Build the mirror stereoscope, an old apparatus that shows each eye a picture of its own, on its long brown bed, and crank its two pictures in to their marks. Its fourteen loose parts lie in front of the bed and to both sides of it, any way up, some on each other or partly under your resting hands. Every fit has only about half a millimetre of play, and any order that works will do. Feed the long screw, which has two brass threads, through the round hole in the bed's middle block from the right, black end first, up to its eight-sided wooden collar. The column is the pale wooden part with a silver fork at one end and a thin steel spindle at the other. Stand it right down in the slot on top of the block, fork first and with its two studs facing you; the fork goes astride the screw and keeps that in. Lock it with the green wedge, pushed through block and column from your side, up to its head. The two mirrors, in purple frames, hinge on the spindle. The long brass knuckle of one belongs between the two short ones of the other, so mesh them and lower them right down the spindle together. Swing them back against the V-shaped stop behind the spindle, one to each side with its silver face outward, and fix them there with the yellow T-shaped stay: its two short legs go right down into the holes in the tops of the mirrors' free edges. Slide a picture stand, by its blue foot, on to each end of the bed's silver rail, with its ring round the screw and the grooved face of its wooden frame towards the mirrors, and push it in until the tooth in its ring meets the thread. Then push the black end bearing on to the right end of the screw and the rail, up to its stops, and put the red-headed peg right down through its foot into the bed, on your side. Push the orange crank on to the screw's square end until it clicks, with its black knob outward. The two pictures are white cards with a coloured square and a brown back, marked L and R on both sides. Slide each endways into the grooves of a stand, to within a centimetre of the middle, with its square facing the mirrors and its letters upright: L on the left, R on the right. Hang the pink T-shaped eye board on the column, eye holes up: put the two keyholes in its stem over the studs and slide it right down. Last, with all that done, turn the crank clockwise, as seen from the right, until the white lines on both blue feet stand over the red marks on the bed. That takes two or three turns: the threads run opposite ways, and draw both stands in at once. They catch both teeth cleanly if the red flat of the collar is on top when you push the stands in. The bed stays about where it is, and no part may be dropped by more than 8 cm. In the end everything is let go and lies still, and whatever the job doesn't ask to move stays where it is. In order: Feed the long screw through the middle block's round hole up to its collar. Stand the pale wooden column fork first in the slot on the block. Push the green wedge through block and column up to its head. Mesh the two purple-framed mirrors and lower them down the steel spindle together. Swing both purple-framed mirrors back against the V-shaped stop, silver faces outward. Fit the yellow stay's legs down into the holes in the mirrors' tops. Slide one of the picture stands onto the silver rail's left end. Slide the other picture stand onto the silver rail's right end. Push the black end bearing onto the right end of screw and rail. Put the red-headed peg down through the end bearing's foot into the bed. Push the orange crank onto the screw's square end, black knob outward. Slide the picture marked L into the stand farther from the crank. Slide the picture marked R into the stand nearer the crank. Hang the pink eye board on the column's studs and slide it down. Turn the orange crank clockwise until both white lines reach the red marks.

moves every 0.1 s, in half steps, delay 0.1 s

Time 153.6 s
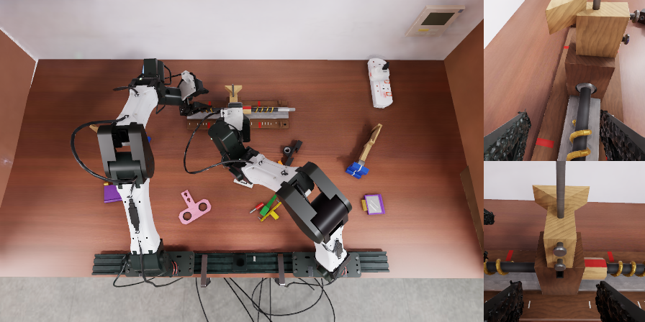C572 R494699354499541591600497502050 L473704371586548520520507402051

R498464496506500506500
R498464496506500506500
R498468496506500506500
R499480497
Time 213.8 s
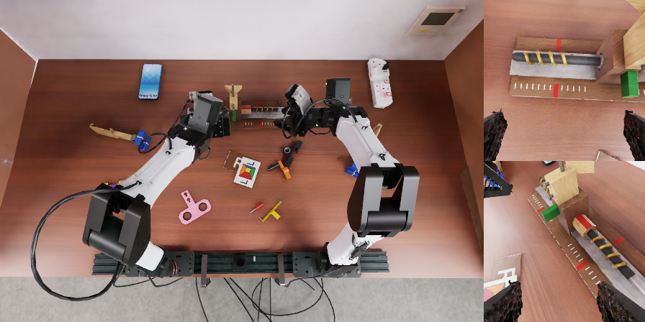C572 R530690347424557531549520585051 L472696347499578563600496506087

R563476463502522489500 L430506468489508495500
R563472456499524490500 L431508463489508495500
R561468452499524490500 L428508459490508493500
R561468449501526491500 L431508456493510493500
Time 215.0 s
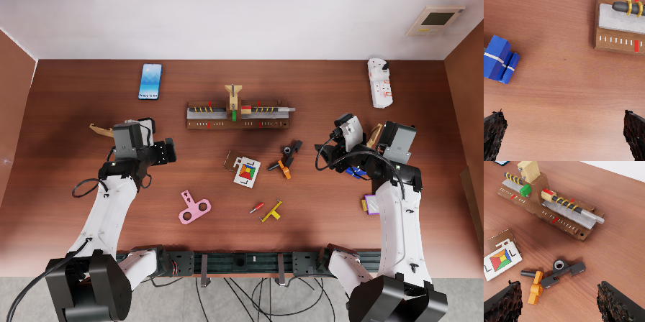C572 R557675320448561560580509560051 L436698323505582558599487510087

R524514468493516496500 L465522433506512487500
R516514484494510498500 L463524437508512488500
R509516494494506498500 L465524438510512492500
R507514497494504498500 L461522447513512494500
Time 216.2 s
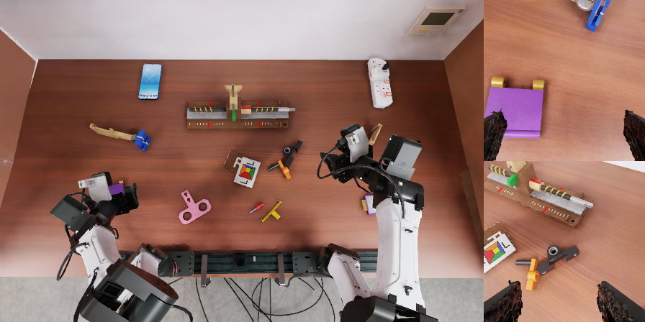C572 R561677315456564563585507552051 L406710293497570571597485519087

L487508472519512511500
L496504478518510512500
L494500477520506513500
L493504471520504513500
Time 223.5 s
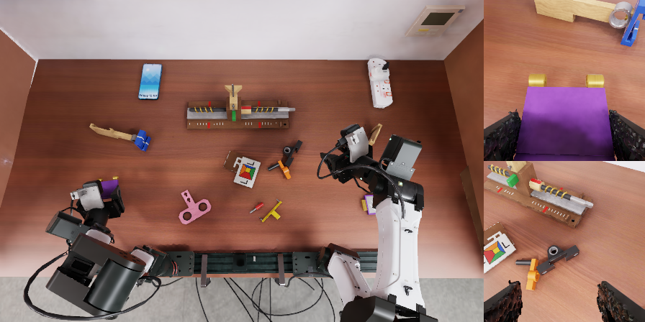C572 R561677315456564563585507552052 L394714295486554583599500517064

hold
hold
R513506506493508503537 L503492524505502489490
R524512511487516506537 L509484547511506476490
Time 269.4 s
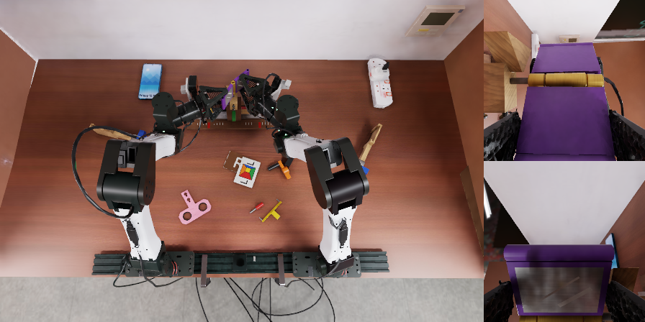C572 R500681373432499573500600501064 L489681360590501544502400497064

R501494503 L503492499
R501494503 L503490499
R501496503 L503492499
R502496504 L503492499
R501494503 L503492499
R501496503 L503492499
R501496503 L503492499
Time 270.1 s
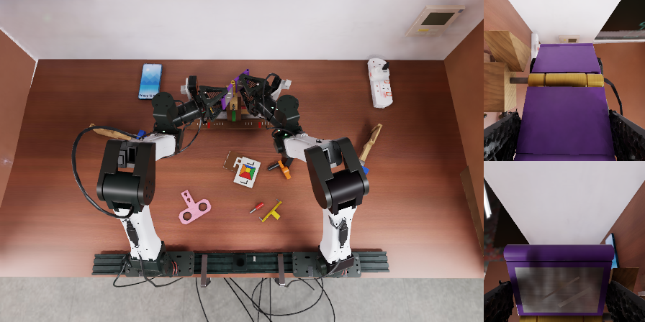C572 R500681373432499573500600501064 L489681360590501545501400499064

R501496503 L503492499
R501496503 L503492499
R501496503 L503494499
R501496503 L503494499
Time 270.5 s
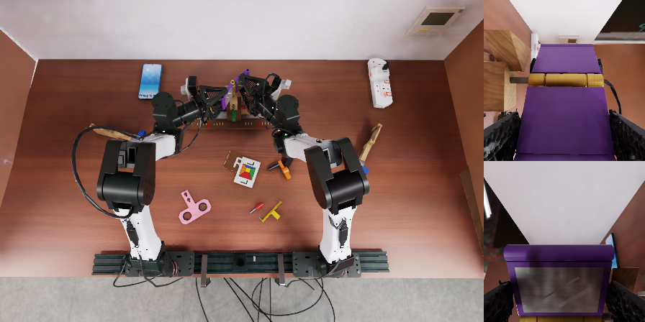C572 R500681373432499573500600501064 L489681360589501545500400500064

R501496503 L500494500
R501496503 L500494500
R501496503 L500494500
R501496503 L500494500
R501496503 L500494500
R501496503 L500494500
R501496503 L500494500
R501496503 L500494500
R501496503 L500494500
R501496503 L500494500
R501496503 L500494500
R502502504499496502490 L500500500500500500490
R502508504 L500506500497500501490
R502510504497496501490 L501510498
R502514504 L501514498
R502518504 L500518500
R502522504 L500524500
R502526504 L500528500
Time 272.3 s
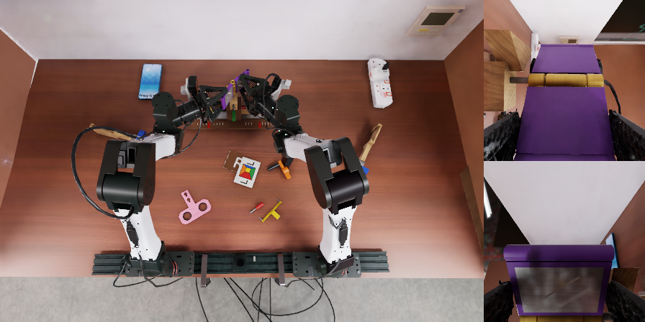C572 R500681373432499573499600501064 L489681360589501545500400501064

R502530504 L500532500
R501534506496496499490 L500538500
R502542504494496498490 L500542500
R502548504492496497490 L501548498
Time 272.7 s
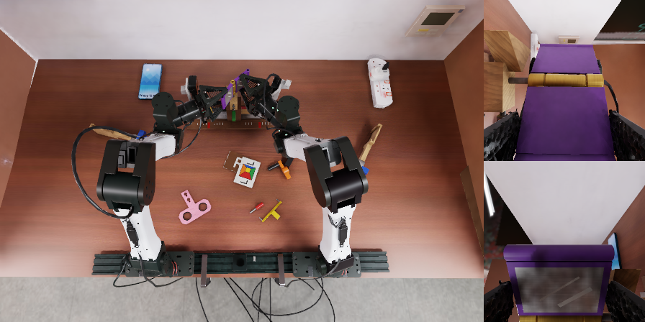C572 R500680373431497572498600503064 L489681360589500545500400500064

R502552504491498496490 L501552498493500500490
R502556504491498496490 L500554500492498502490
R502556504491498496490 L500552500490498501490
R502556504489498495490 L500552500490498501490
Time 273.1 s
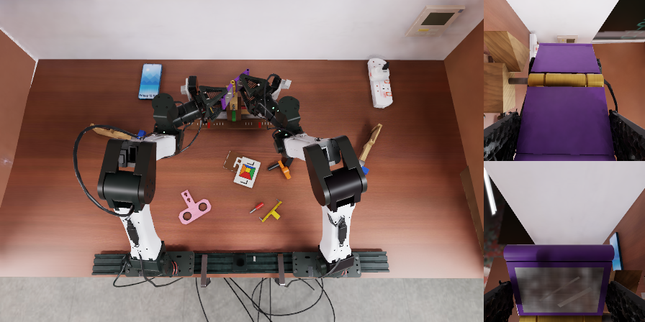C572 R500680373430495572497600504064 L489681360589499545500400498064

R502556504489500495490 L500552500489498502490
R502554504490500493490 L500552500489498502490
R502556504490500493490 L500552500490498501490
R502554504490500493490 L500550500490498501490
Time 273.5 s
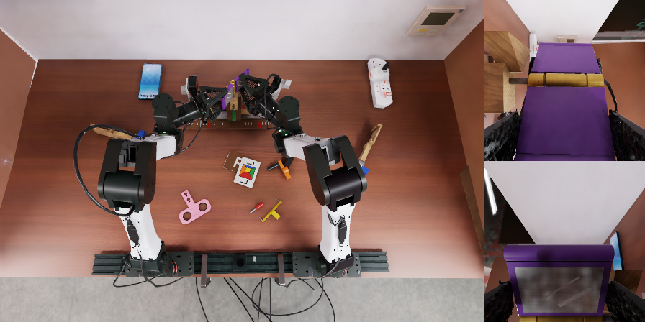C572 R500680373430495571497600504064 L489681360589499545500400498064

R503554502490500493490 L500548500487498501490
R502554501490500493490 L499548502486498503490
R503554502490500493490 L500548500486498503490
R501548503492500494490 L500542500487498501490
R501542503492500494490 L500536500489498502490
R501536503492498494490 L498532499489496502490
R499530502494498494490 L499526497490496501490
R499524502494498494490 L499522497492494502490
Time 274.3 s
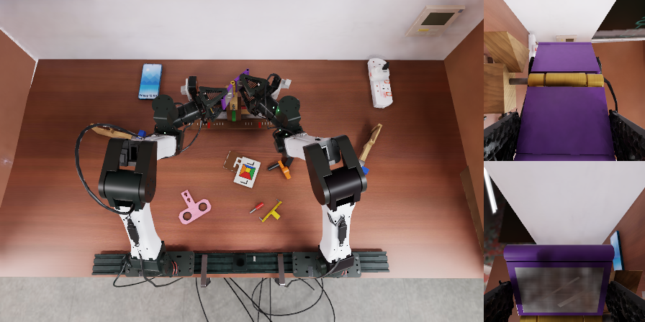C572 R500681373429495571497600504064 L489682360589498545500400496064

R499514502496496495490 L499514497493494503490
R497502501 L498504496
R497496501501496498490 L499498494497496501490
R497490501 L497492493
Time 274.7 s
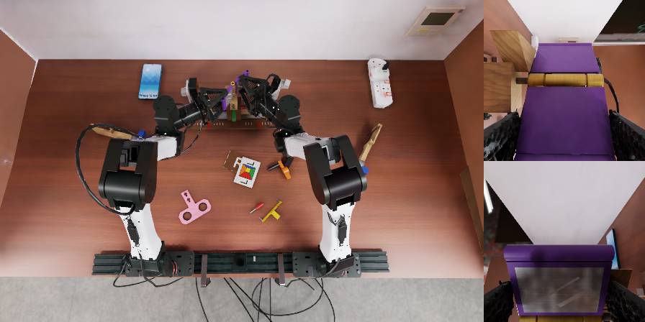C572 R500682373429498570498600502064 L489683360589500546500400499064

R491494499501496496490 L493496496498496499490
R487496498498496492490 L489500498495496497490
R492500502499496494490 L494502498494498498490
R497500501497498498490 L499500497493500500490
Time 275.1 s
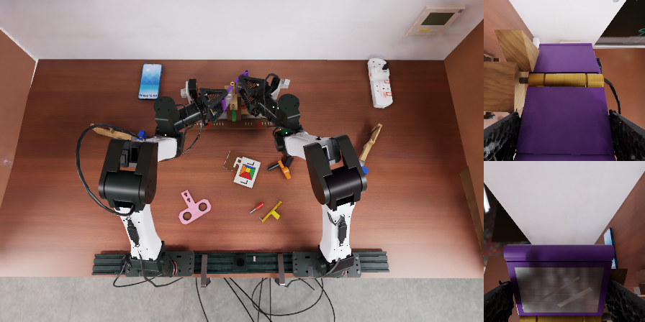C572 R499683373428500569500600500064 L489684360588500548500400500064

R501504503496498499490 L504500498493502503490
R501504503 L504500498494502501490
R502506501498498503490 L503500495498502503490
R506508499500498507490 L504504493498502506490
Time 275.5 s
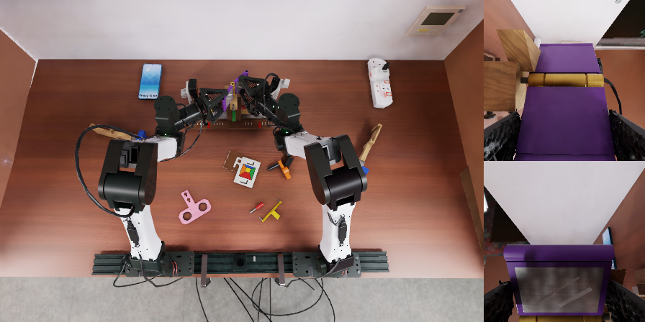C572 R499683373428500569500600500064 L489684360588501548501400501064

R501510496502498504490 L501506491501502503490
R496512492502498501490 L497510491503500499490
R491512492501500496490 L494514491502502497490
R490514493500500493490 L493518493499502494490
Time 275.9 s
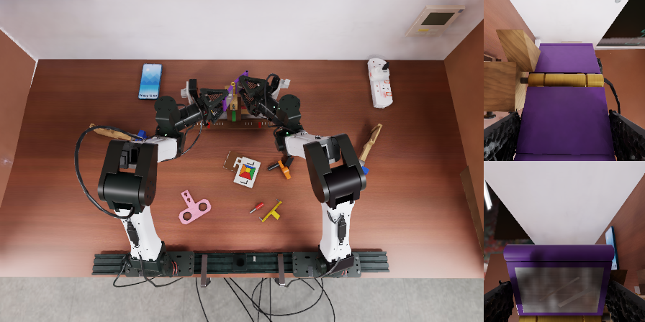C572 R499683373427498568498600502064 L490684360587501549502400499064

R492516497497500493490 L492518497492504494490
R494518501492500494490 L493518500488504497490
R499520502492500497490 L498518499489504502490
R503520502494502501490 L504514498492504504490
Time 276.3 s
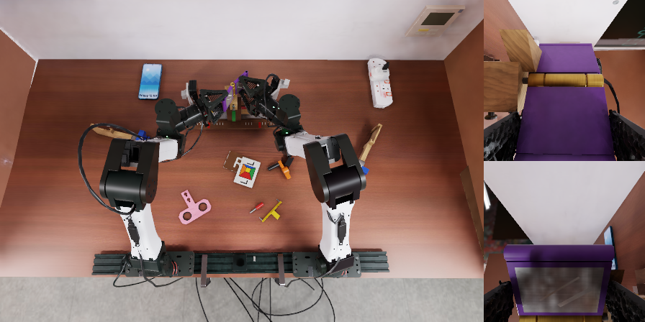C572 R499684373427499568499600501064 L490685360587500549500400500064

R503518499498502503490 L505512496497504505490
R505516496501500506490 L506514492501504506490
R498514492502500501490 L498514492502502501490
R492516490502500497490 L494516491503502499490
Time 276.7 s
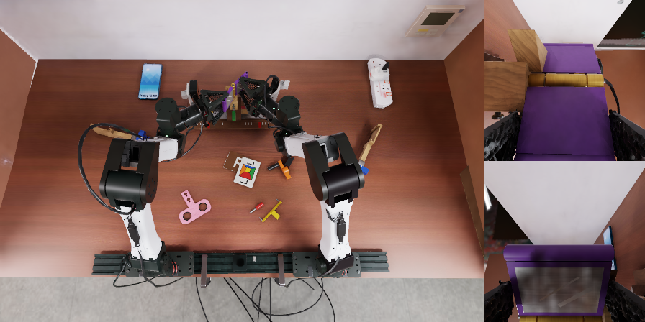C572 R499685373427497568498600502064 L490686360587501549501400500064

R492516490 L494516491
R490518493496500495490 L494518494495504497490
R489520495496500492490 L493520496493504496490
R494516498493500496490 L497516498492504497490
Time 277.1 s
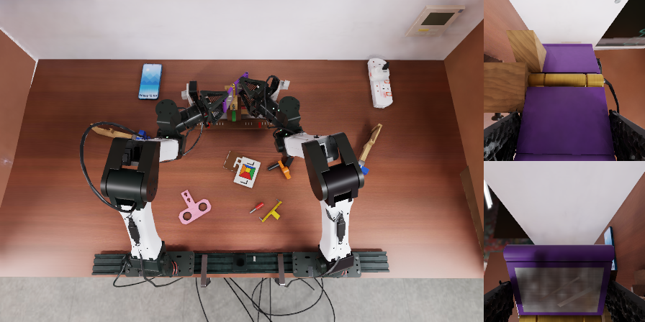C572 R499685373427497568498600503064 L490686360587499549500400498063

R499512502492502497490 L500512500492504502490
R499512502494502498490 L501510498492504502490
R500508500496502499490 L501506498496504502490
R501506498499500502490 L503504495499504504490
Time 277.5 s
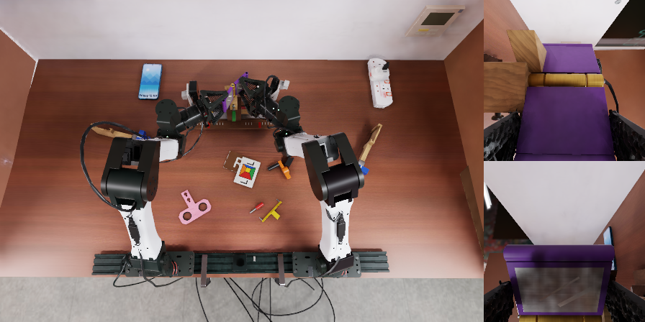C572 R499685373427497568499600502064 L490686360587500549500400499063

R497502498 L501502496501502503490
R493498496500500500490 L498500496
R493498496 L497502498
R495498497 L498502496
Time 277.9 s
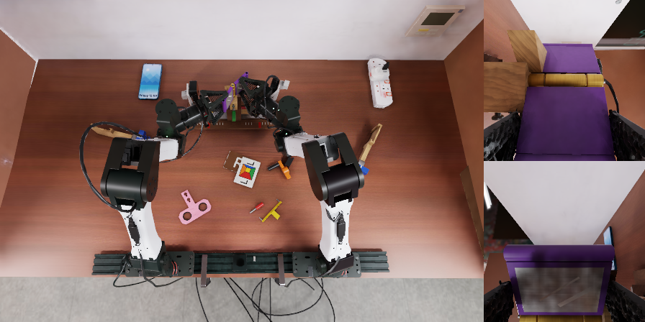C572 R499685373427497568499600502064 L490686360587500549500400500063

R495498497 L498502496
R493498496 L498502496
R493498496
R495498497
R495498497
R495498497
R495498497
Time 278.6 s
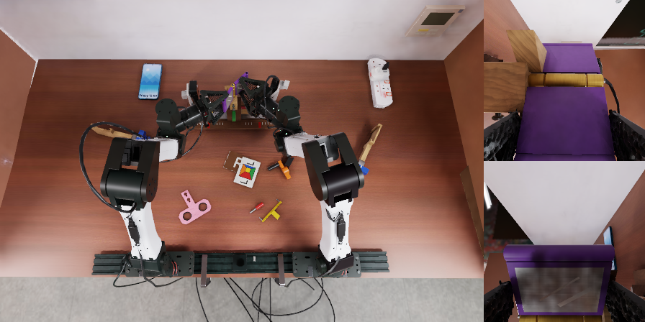C572 R499685373427497568499600502064 L490686360587500549501400499063

R497498498
hold
L499500497500502500525
L499500497500502500525
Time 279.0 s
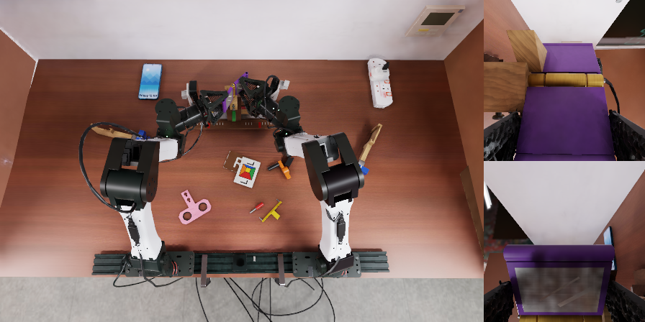C572 R499685373427497568499600502064 L489686360587500549501400499065

L499500497500502500521
hold
hold
L501498503
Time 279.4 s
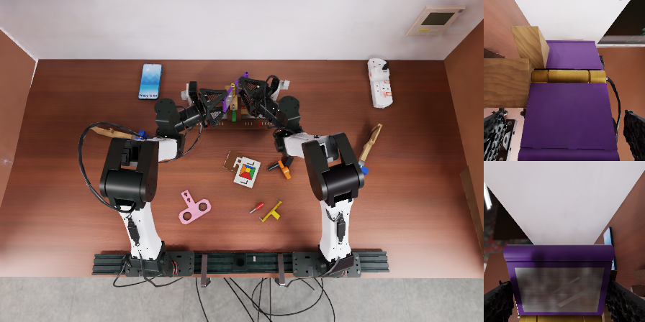C572 R499685373427497568499600502064 L489686360588501547501400500087

L478498493
L461498486503496499500
L461496486
L465486484
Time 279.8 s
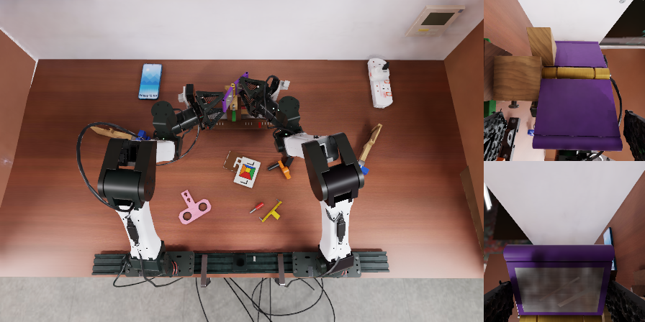C572 R499685373427498569499600502064 L485688358587502549501400501087

L473478482506502499500
L475478481506502499500
L477482484
L486484488
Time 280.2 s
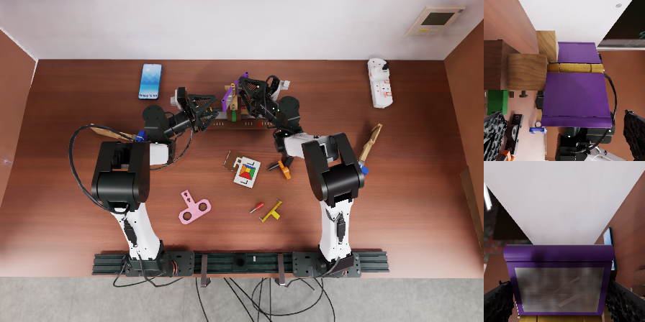C572 R499685373427498569499600502064 L480688356587501550501400501087

L489484491
L489482491
L486480488
L483480489
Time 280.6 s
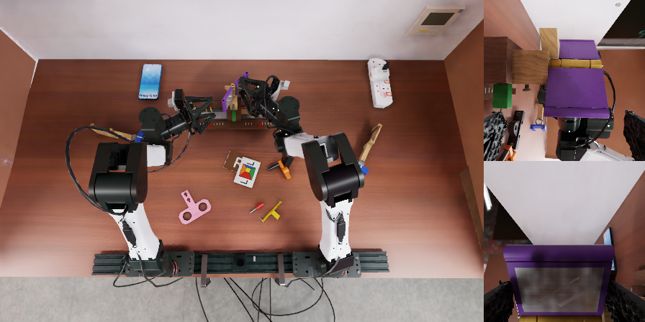C572 R499685373427498569499600502064 L478688354587501549501400501087

L485480490
L491482492
L496482495
L499482497
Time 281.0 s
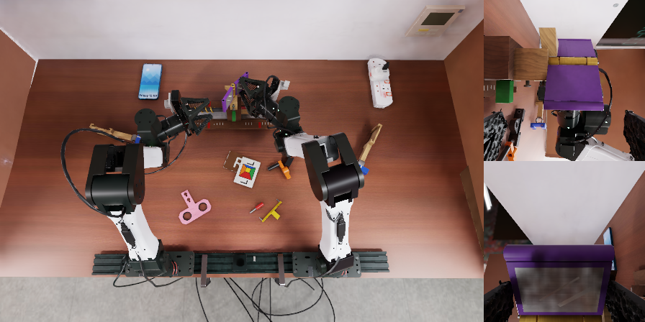C572 R499685373427498569499600502064 L476688353587501549501400501087

L498484499
L500484500
L500484500
L500486500
L500490500
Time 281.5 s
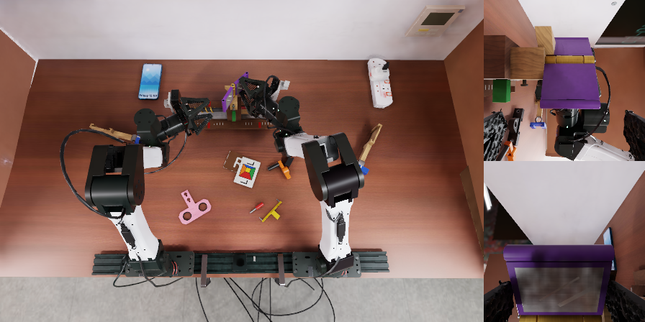C572 R499685373427498569499600502064 L476686353587500549501400499087

L500496500
hold
hold
L513494509505492503460
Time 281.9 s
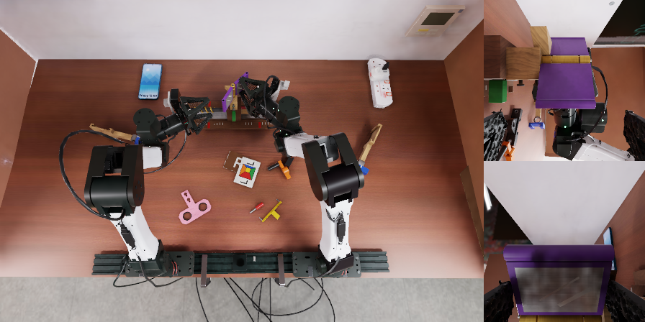C572 R499685373427498569499600502064 L476686353587500549500400499087

L525490517511484505460
L527488528515470510460
L530490534517462514460
L520490538519456518463
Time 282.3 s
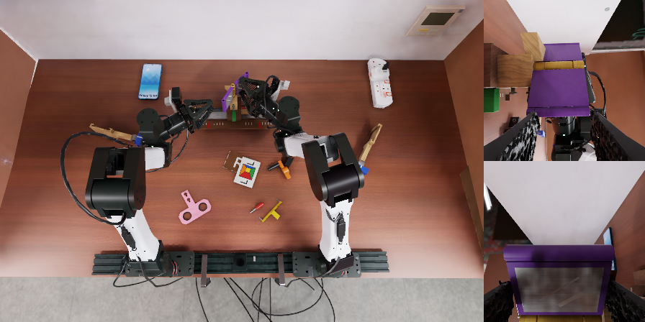C572 R499685373427498569499600502064 L479683355584499555502400495027

L511488541522452522483
L503490538522450524500
L501490534523450527500
L494490530522448529500
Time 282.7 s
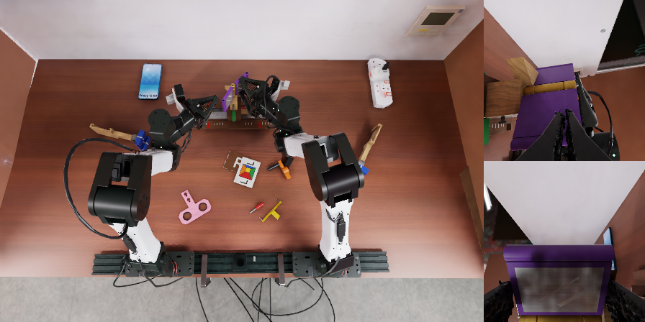C572 R499685373427498569499600502064 L482680359571500570513402487000

L489492527520448528500
L482492519518448531500
L478494512515450532500
L477494506514450533500
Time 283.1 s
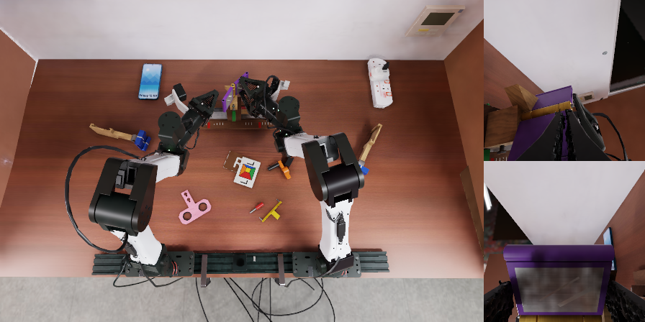C572 R499685373427498569499600502064 L481677361554500584528406482000

L477494502511450534500
L482502498509450537500
L484504494507450536500
L489510495506450538500
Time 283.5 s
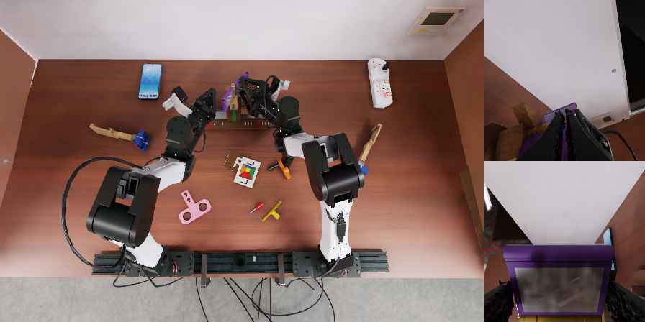C572 R499685373427498569499600502064 L479674361535499594545412483000

L492514494505450539500
L497518493504452541500
L500520493505452542500
L509524494504452544500
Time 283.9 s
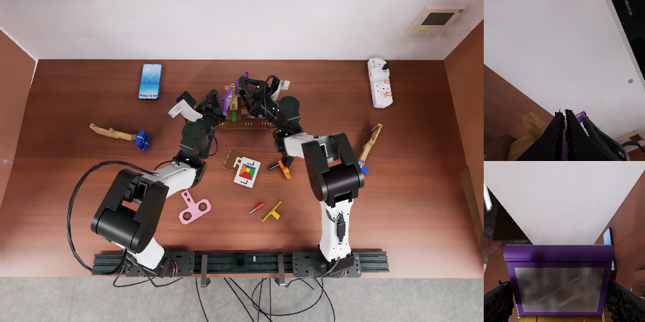C572 R499685373427498569499600502064 L481673359516498599561421489000

L518538498502452544500
L529550496498452547500
L536550490498454547500
L524544492494464537500
